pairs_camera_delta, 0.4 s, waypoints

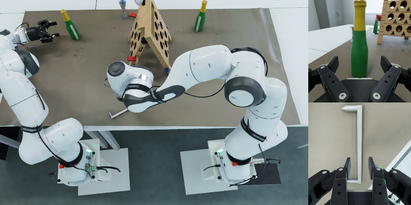R -138 9 1182, 1 39 92, 50 80 -34, 36. L -554 -427 1340, 94 -28 20, 33 86 -38, 87. Camera 1160, -2 -39 -92

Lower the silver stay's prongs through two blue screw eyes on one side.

R: grip=+1 | L: position x=+1 y=+11 z=+25 rotation rx=+1.0 ry=-0.5 rz=+0.1 grip=+1
